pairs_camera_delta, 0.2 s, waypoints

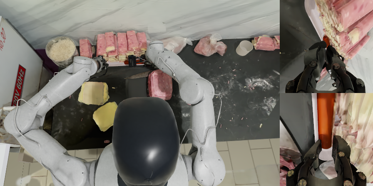R 31 -202 1190, -23 2 97, -9 -100 0, 22. L -200 -173 1065, 22 -27 94, 17 -94 -31, 0. Camera 1082, 0 -34 -94

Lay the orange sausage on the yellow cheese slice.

R: position x=+1 y=-2 z=-19 rotation rx=+0.3 ry=-0.1 rz=+0.0 grip=-6 | L: position x=+0 y=+0 z=+0 rotation rx=+0.0 ry=+0.1 rz=+0.0
